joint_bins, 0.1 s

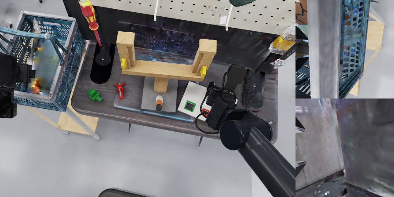R joints -41 -16 66 -54 -79 9 -44, 598 -142 51, 69 -13 -71, -19 -98 -1, 49. L joints 76 137 11 -74 -39 -9 -11, 489 511 116, 35 21 -91, -17 97 15, 19. Camera 231 46 857, 32 7 -94, 21 -98 0

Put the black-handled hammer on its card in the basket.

128 128 128 128 128 128 128 120 131 129 129 131 128 127 130 14
